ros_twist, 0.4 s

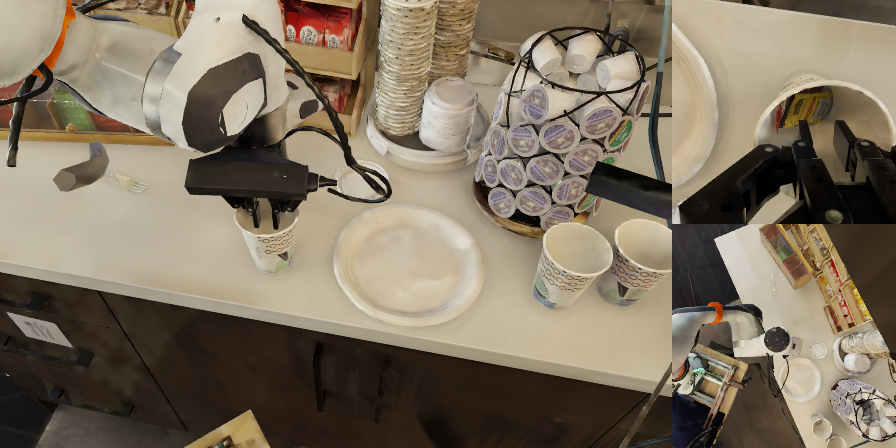R 420 286 97, -1 0 -100, -81 58 1, 24. Camera 252 -195 691, 32 55 -77, 86 -51 -1

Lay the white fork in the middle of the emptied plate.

twist: {linear: {x: -0.038, y: 0.072, z: 0.059}, angular: {x: 0.01, y: 0.00, z: 0.27}}
gripper: {position: 0.033}
